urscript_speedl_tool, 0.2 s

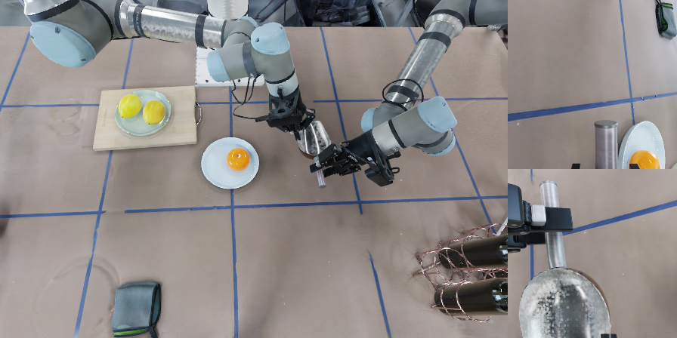R 163 699 436, 36 90 -23, -92 38 5, 3. L 212 691 317, -67 74 -11, -74 -67 4, 46. Camera 825, 4 91 42, 100 -5 0

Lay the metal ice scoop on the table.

speedl(in_tool([0.000, 0.000, 0.000, 0.00, 0.00, 0.00]), a=5) # right
rq_move(255) # right
speedl(in_tool([-0.001, 0.002, 0.007, 0.00, 0.00, 0.00]), a=5) # left
rq_move(122) # left
